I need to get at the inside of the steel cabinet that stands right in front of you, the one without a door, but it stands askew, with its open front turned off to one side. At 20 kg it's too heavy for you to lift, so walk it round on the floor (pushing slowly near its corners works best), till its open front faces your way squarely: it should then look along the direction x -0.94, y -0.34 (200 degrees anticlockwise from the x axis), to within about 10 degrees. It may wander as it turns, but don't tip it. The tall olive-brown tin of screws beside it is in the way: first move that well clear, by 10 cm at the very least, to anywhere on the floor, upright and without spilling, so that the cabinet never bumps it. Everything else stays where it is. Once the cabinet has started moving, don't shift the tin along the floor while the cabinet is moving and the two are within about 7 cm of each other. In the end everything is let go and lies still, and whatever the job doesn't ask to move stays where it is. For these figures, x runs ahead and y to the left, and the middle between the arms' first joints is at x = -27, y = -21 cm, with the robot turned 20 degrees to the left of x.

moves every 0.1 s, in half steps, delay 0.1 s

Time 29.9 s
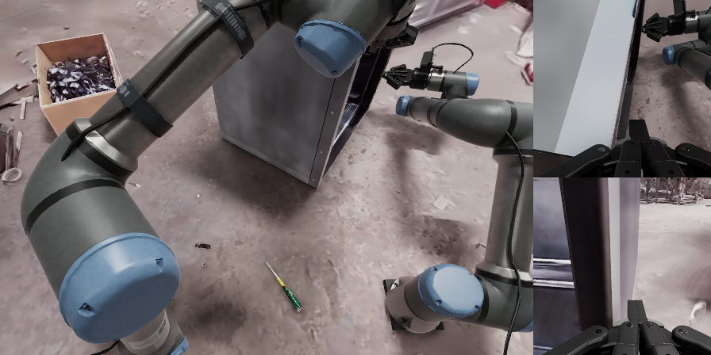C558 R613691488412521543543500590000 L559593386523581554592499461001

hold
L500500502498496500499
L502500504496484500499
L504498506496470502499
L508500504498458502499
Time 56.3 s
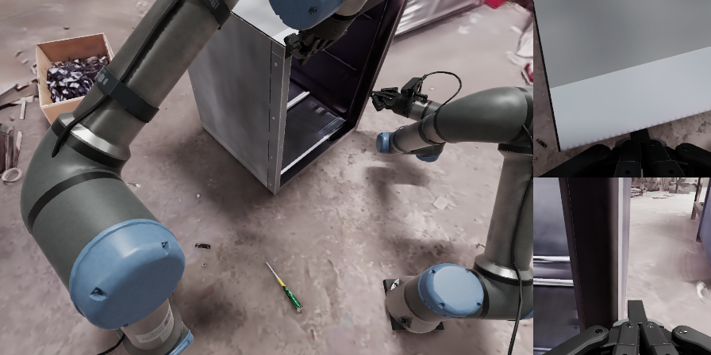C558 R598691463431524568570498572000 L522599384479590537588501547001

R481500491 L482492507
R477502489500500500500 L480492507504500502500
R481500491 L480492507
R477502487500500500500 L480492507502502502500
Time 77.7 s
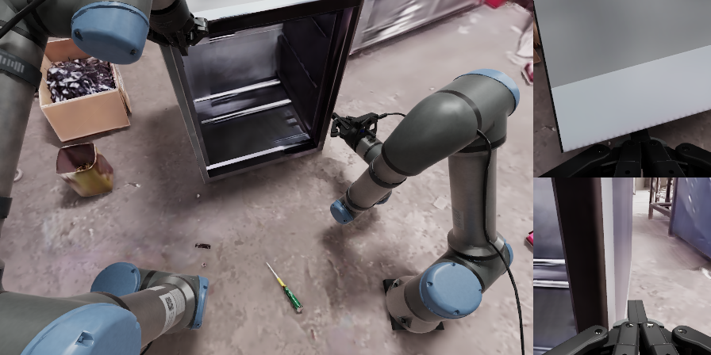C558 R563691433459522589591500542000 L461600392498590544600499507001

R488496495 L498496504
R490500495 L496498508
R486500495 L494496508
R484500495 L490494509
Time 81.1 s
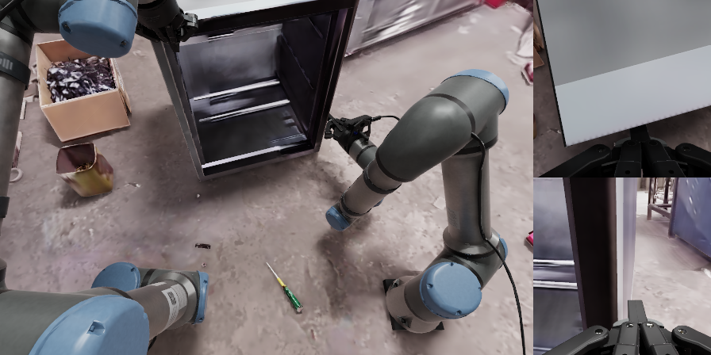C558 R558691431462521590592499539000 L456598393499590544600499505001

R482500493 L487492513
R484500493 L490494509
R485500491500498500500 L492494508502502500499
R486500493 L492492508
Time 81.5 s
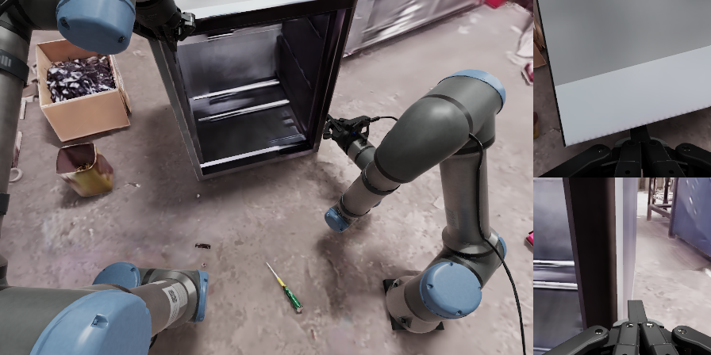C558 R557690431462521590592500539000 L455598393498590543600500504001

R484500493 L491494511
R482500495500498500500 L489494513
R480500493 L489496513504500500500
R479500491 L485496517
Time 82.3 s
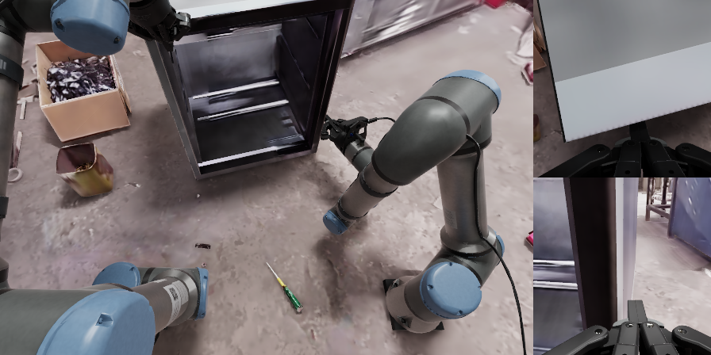C558 R556690430464521591593500537000 L452599394499590543600500502001

R484500495 L493494510502502500499
R484500493 L489490519
R482500493498498502500 L489492517
R486500493 L493496512
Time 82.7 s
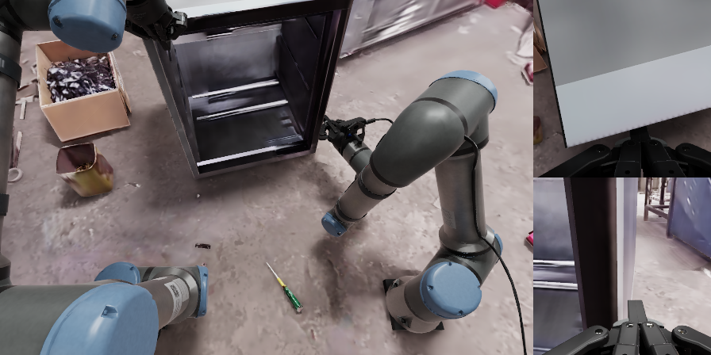C558 R555690430465521591593499536000 L451599394500590543600500501001

R481500491 L487494519502502500499
R486500493500498500500 L493496512
R484500495 L489494519
R484500497500500500500 L493494512502502500499
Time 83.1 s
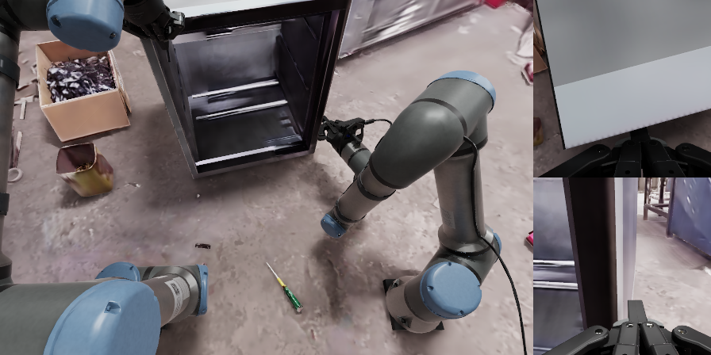C558 R554690429465521591594500535000 L450599395500590543600500501001

R482500497 L489492517
R480500495 L491494513
R484500493 L489494517
R486500493 L491496515504502500499
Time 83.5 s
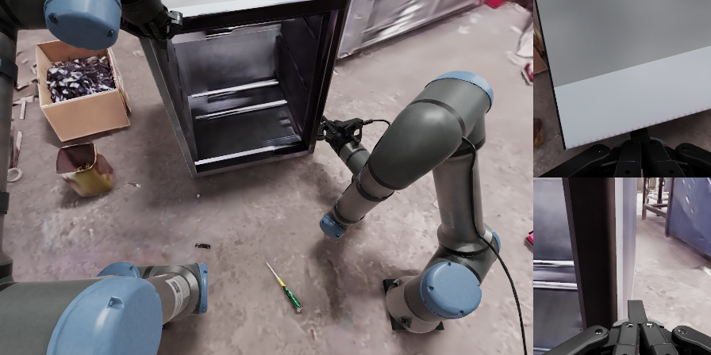C558 R553690429466521592594500534000 L449599396500591542600500500001

R483500491500498500500 L489492519
R486500493 L493494512
R484500493 L491492517
R486500497500500500500 L495494512
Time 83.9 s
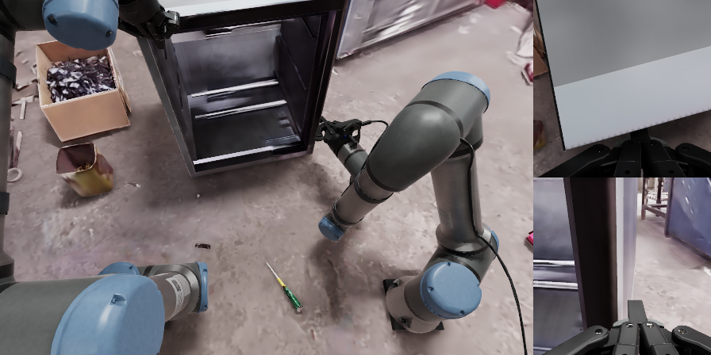C558 R552690428467521592594500534000 L447599396501590543600500499001

R484500497 L489494519504502500499
R486500497 L493494512
R484500495 L489494519502504500499
R486500493 L493496512
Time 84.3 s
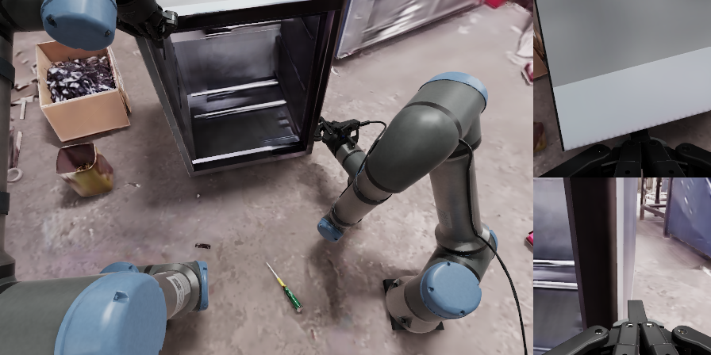C558 R551690428468521592594499533000 L446600397501590543600500498001

R486500493500500502500 L489492521
R484500493 L489492519
R486500497 L495494512
R479500491 L493492516
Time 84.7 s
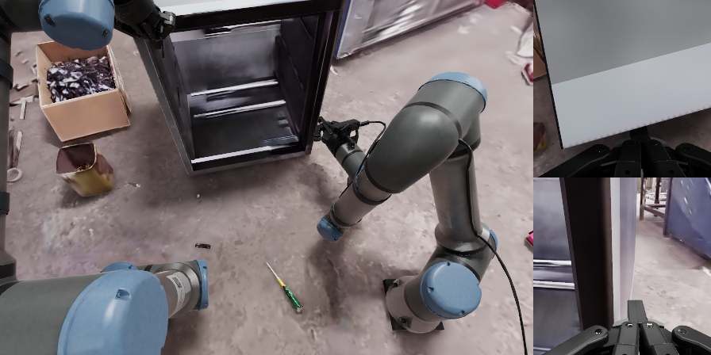C558 R550690428469521593595500532000 L445600398501590543600500497001

R486502497 L495494512504502500499
R486500495500500500500 L491492519
R486502497 L493494512
R486502495 L489494519502504500499
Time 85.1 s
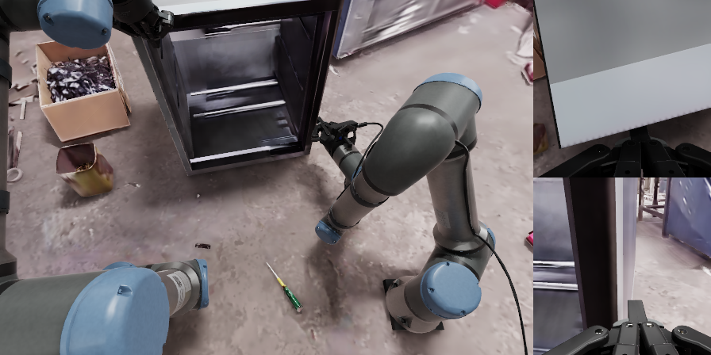C558 R549690427470520593595500531000 L444600399502590543600500497001

R486502497 L493496512
R486502495 L489494519
R488502497 L493494512
R486502497498500500500 L491494519504502502499
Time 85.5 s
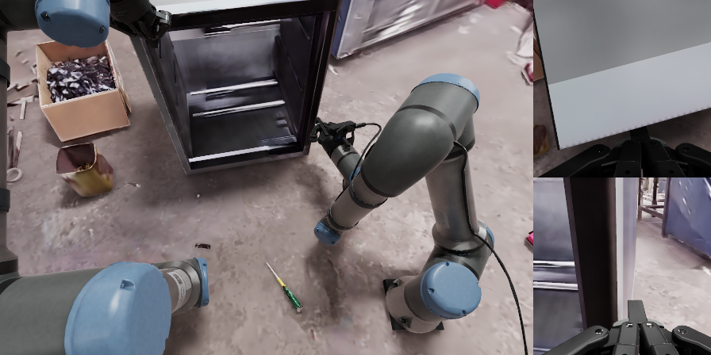C558 R548690427470520593595500531000 L443600399502591542600500495001

R486502497 L493494510
R486500497 L489494519
R488500495 L491494513
R486500493500500500500 L487492519502502500499
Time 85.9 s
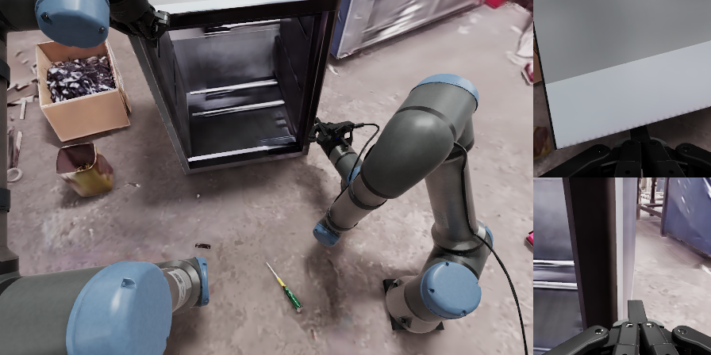C558 R548691427471521593596500529000 L442600400502590543600500495001

R484500493 L487494519
R488500495 L495496512
R486500497 L491494517502504500499
R486500497 L493494512
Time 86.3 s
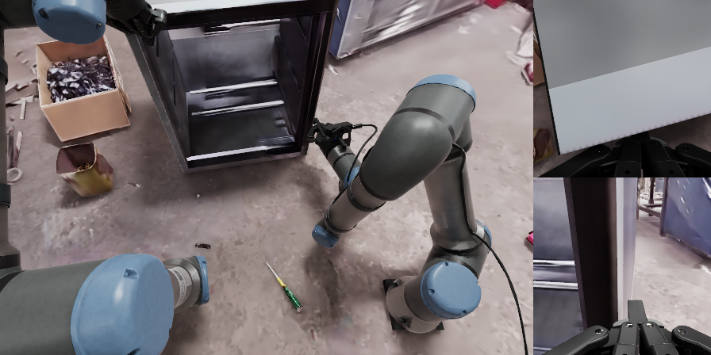C558 R547690426472521594596500528000 L441600401502590543600500494001

R486502499 L491494519
R488500497 L495494512
R488500497 L491494517
R488500495500500500500 L495496510
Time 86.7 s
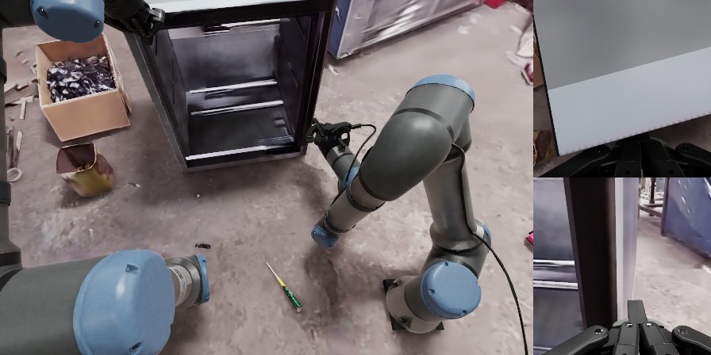C558 R546691426472521594596500529000 L440600401503590543600500493001

R482498497 L493494514
R482500497 L495496512
R490500499 L493496514
R494500496 L499496510
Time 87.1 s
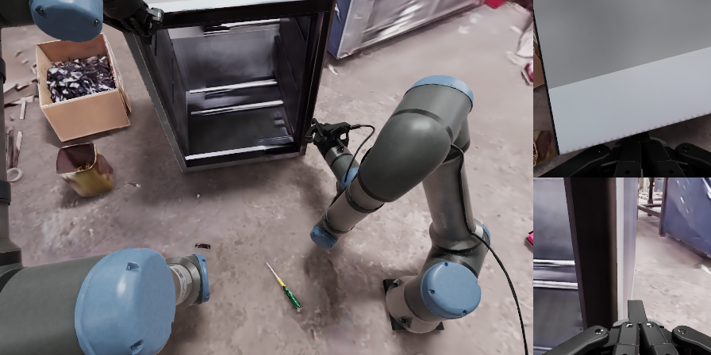C558 R545690426473521594596499528000 L439601402503591542600500493001

R496500496 L499496512
R500500500 L502498506
L503498510
R502500504 L502498504
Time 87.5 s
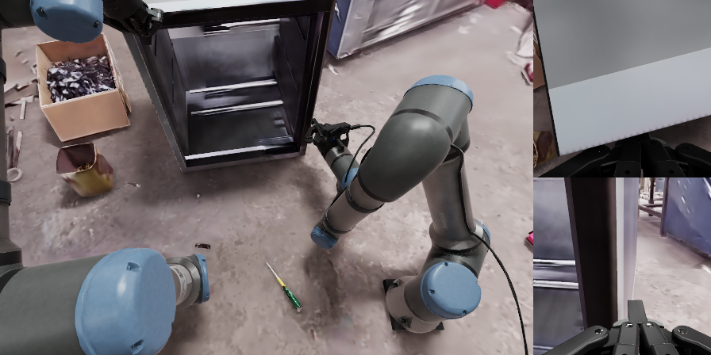C558 R545691426472521594596500528000 L439601402503590543600500493001

R504500502 L502500506
R504500502
L504498506
R502500502 L502498504
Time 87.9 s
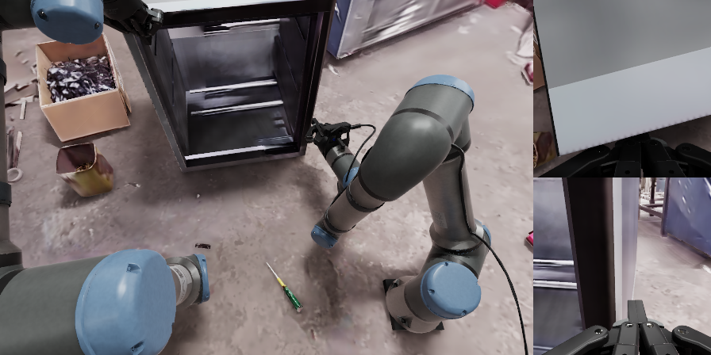C558 R545690426472521594596500529000 L439601402503590543600500493001

hold
hold
L500500500
hold
L500500498
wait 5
R498500500 L500488496
R498502500 L502478492502500500499
L502478492
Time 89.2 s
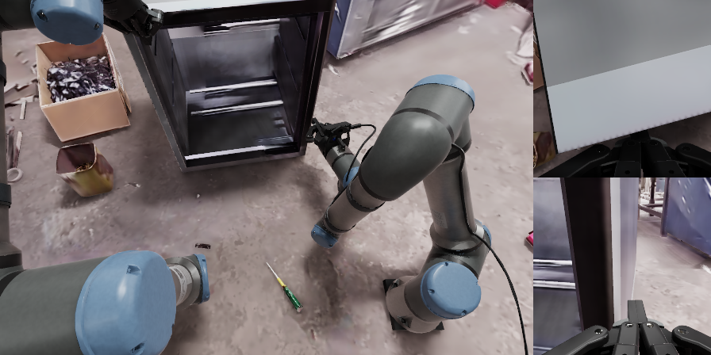C558 R546690427472521594596500529000 L439600402503590543600500493001

R496502496 L500490498
R492500496 L498496504
R490500495 L498498506
R488500497 L498496506
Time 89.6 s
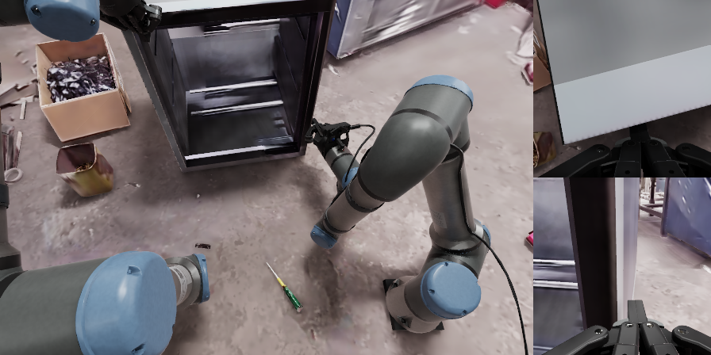C558 R545691426472521594596500528000 L439598401503590544600500493001

R486500497 L496496506
R486500497 L494496508502502500499
R484500495500500500500 L492496508
R484500493 L490494509
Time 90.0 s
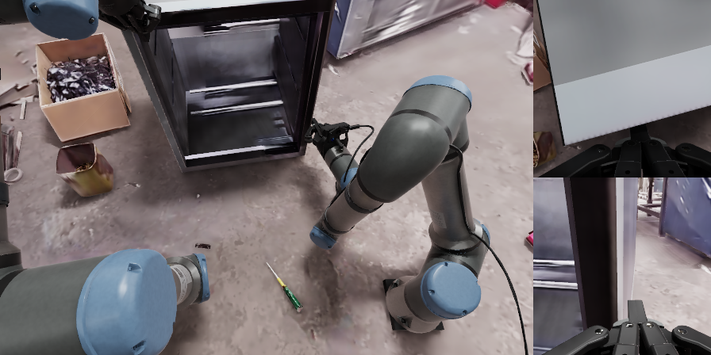C558 R545691426474521594596499527000 L439598401503590544600500492001

R484500493 L490494509
R482500495 L491494511502502500500
R480500495 L487494515
R482502497500498502500 L493498512
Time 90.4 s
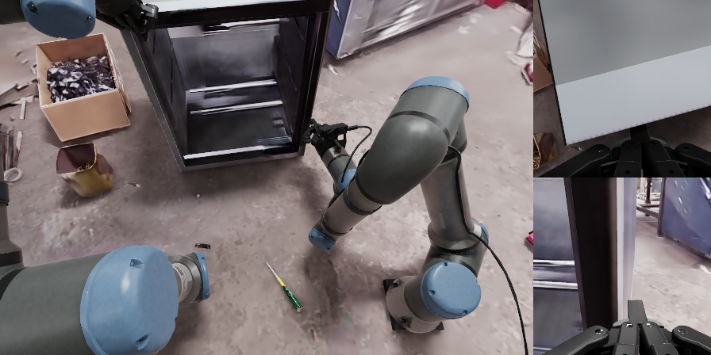C558 R544691426475521595597499526000 L438598402504590544600500492001

R480500495 L485496519
R484500495 L493496510502502500500
R484500493500500500500 L489496517
R484500495 L493496512
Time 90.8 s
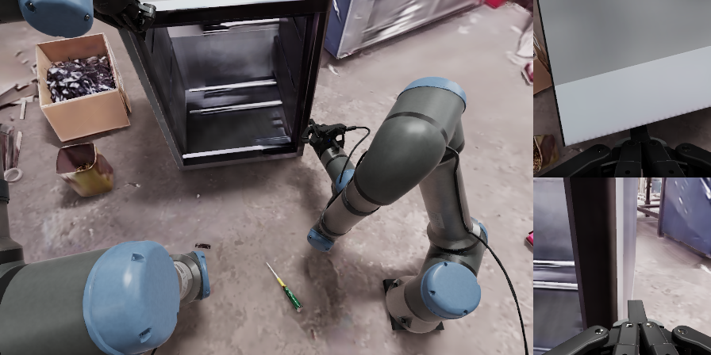C558 R543691426475520595597500525000 L436599402504590544600500491001

R482500495 L487496517
R484502499 L493494510502502500499
R482502497 L489494519
R482500495498498500500 L489494519
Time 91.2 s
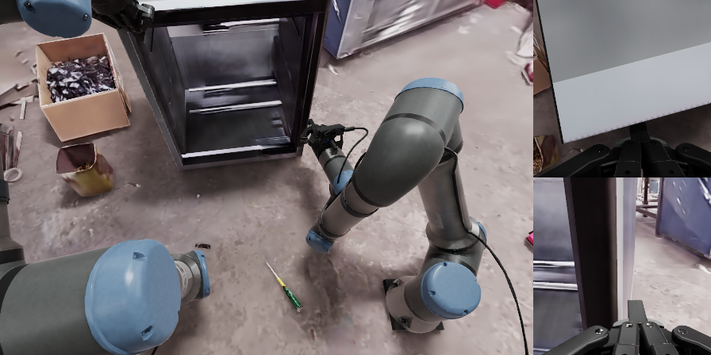C558 R542691425476520595597499524000 L435599403505590543599500490001

R478498495 L493498514502502500500
R476498493500500502500 L489496519
R488498493 L493496512
R486498493 L489496519502504500499
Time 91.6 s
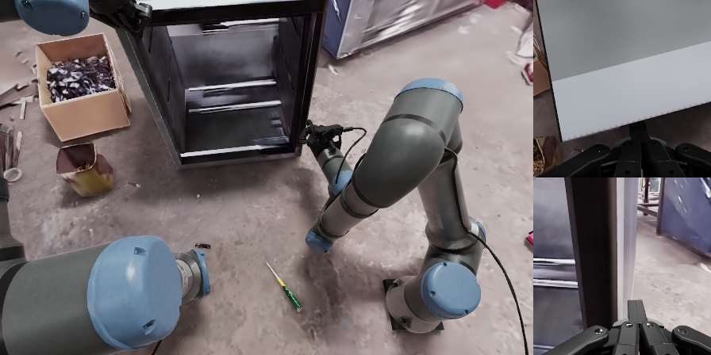C558 R541691425477521595597499524000 L434599404505590543599500489001

R488500497 L493496512
R486502499500500500500 L489496519
R486502499 L491496511
R484502497 L489494515502502500499
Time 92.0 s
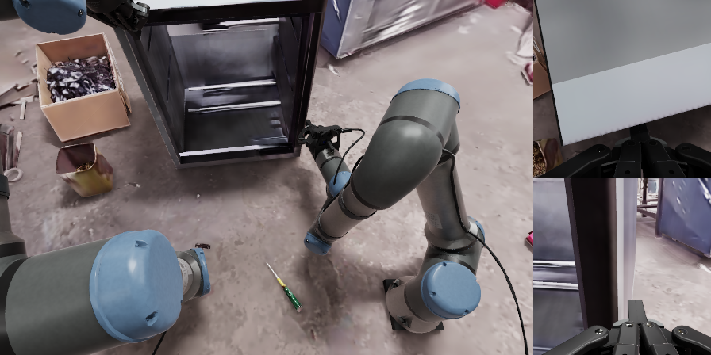C558 R540691424478520595597500523000 L433599405506590543599500488001

R488500495498500500500 L493494510
R486500495 L489494517
R486500495 L493494510502502502500
R484500497 L487494517
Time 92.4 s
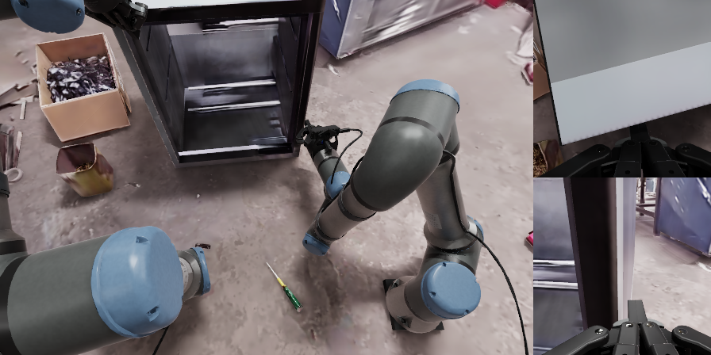C558 R539691424479521595598500522000 L431599406506590543599499487001

R484500499500500500500 L493496512
R484500497 L489494519
R486502495 L493494512502502500500
R486502495 L491492515
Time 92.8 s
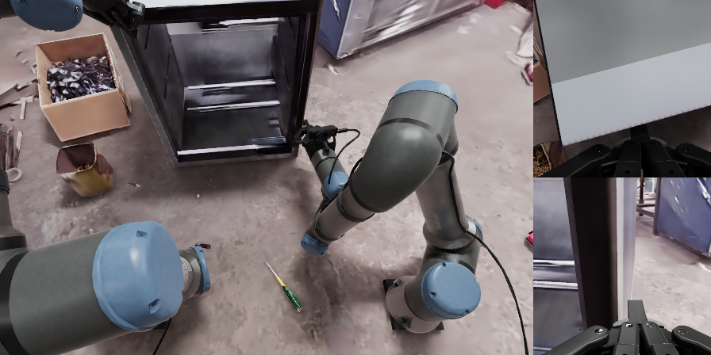C558 R538690424480521596598499521000 L430599407506590543599500486001

R486502497500500500500 L493496512
R484502497 L489492519502504500499
R486502497 L493494512
R484502495500500502500 L489494519
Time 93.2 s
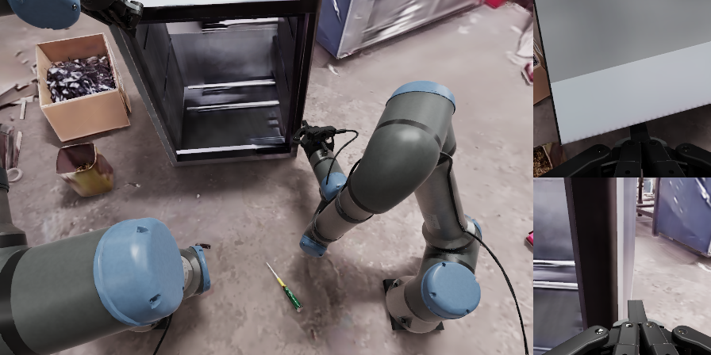C558 R537691424481521596598499520000 L429599407507590543599500485001

R488500495 L493498512
R486502495 L489494521502502500499
R482502497 L489494519
R484502499 L493496512
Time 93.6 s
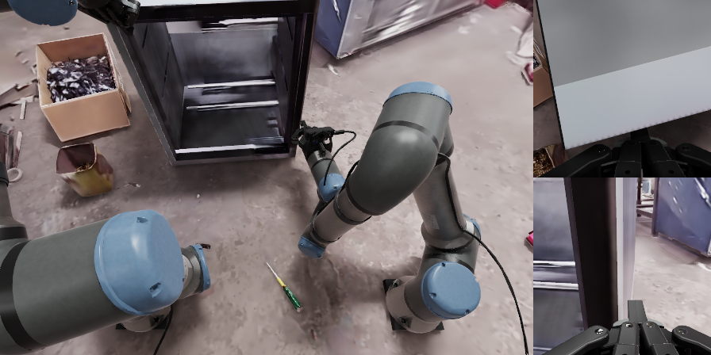C558 R536691424482520596598500519000 L428600408507590543599500484001

R484500497500500500500 L489492521502504500499
R482500495 L489494519
R478498495 L493496514
R486502493 L489494521504504500499
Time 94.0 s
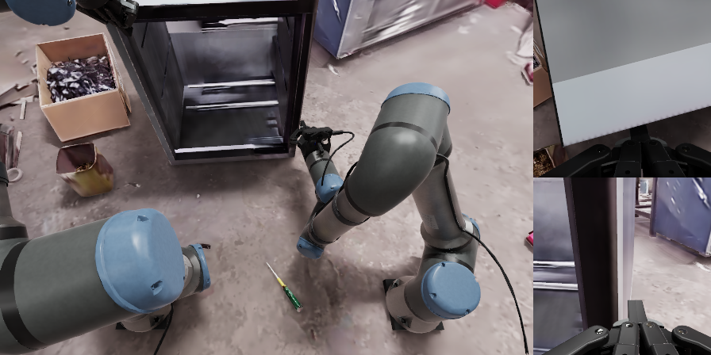C558 R535691423483520596598500518000 L427600409507590542599500483001

R486502493498500500500 L493494512
R484502495 L489494519
R500500500 L500500500500500500500
R500500500500500500500 L500500500
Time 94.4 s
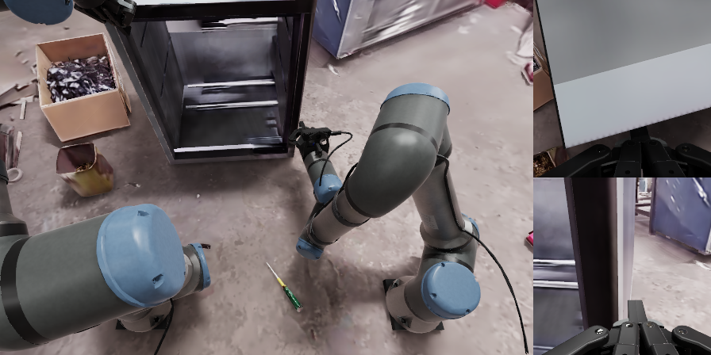C558 R534691423484521596599500517000 L426600410508590543598500482001

R504500500 L503502486
L511502483
L509502485
L508500494
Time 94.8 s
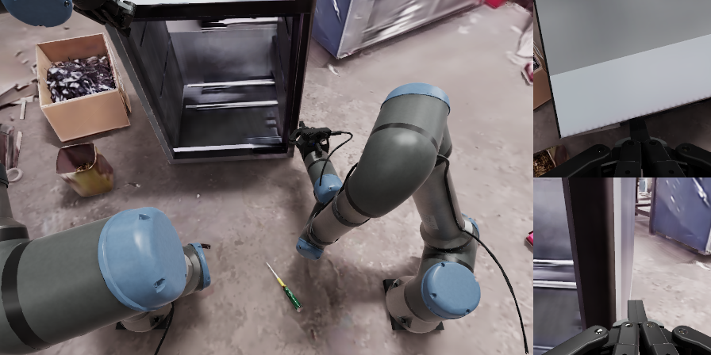C558 R535691423484521596599500517000 L426600408508590543598500482001

hold
hold
R516488495 L501488484
R532476490 L502476468
R563450481500500500518 L505450436500500500517
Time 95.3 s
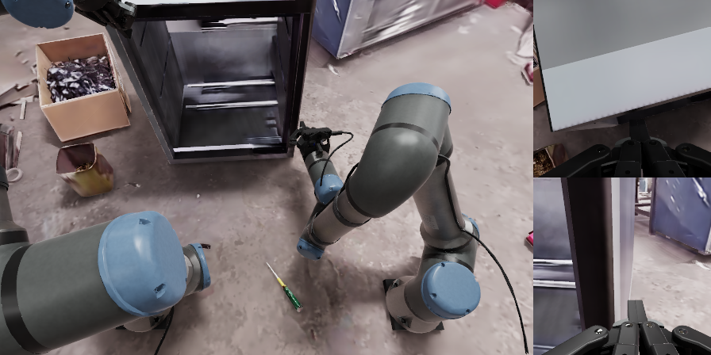C558 R536690423484521596599500517000 L427599406508590542598499482001

R581436474500500500518 L506434416500500500517
R594424469500500500540 L507422401500500500540
R592424469500500500540 L507424403502500500540
R583434474500500500540 L506432416502500500540
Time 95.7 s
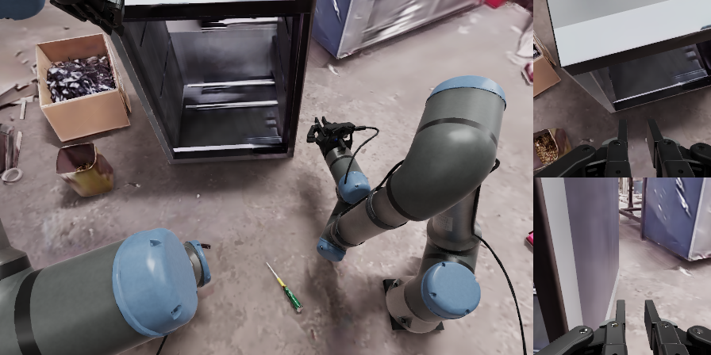C558 R550679418484521596599500517024 L428588391508590542598499482025

R571442478500500500540 L504442426500500500540
R541468488500500500540 L502466458500500500540
R518486495500500500533 L501486482500500500531
R500502500500500500520 L502500500500500500519
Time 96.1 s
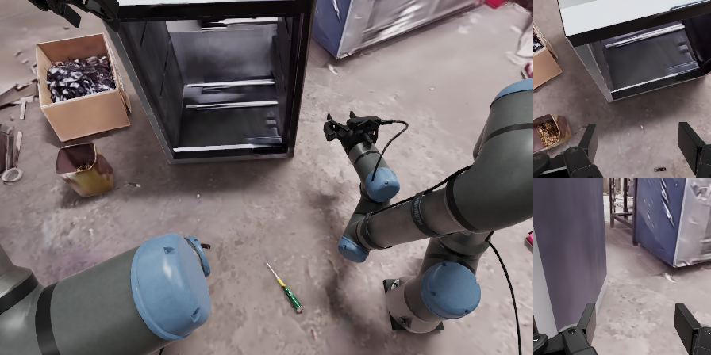C558 R561670414484521596599500517074 L429579380508590543598499482075

R500500500500500500508 L500500500500500500506
hold
hold
hold
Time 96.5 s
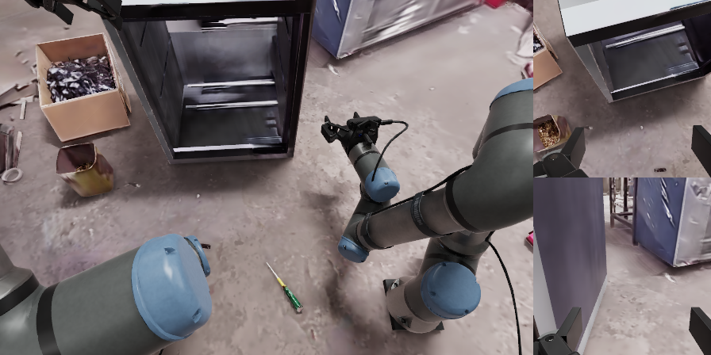C558 R561670414484521596599500517088 L429579379508590543598499482087

hold
hold
hold
hold
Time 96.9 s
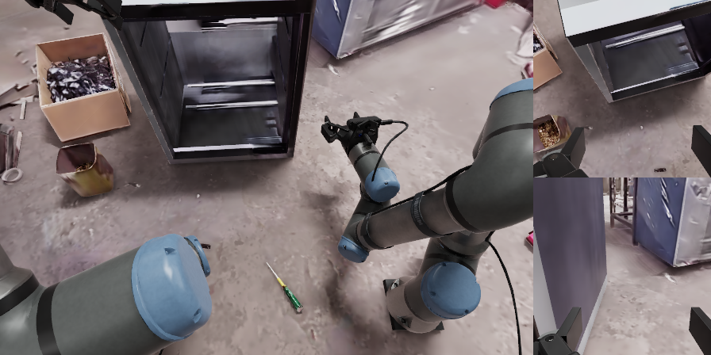C558 R561670414484521596599500517088 L429579379508590543598499482087

hold
hold
hold
hold
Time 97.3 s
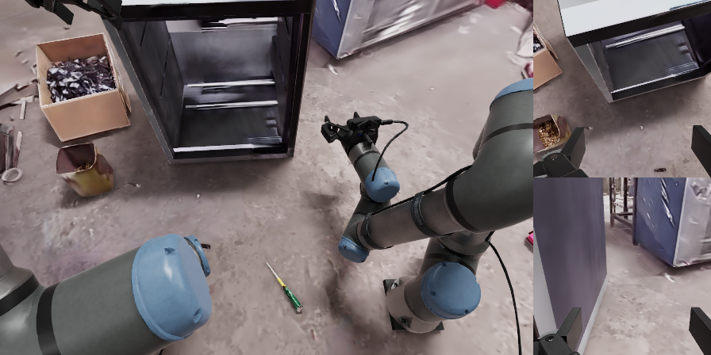C558 R561670414484521596599500517088 L429579379508590543598499482087

hold
hold
hold
hold
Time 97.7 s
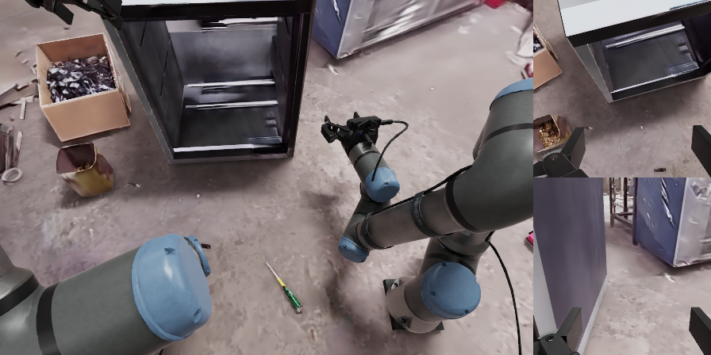C558 R561670414484521596599500517088 L429579379508590543598499482087

done
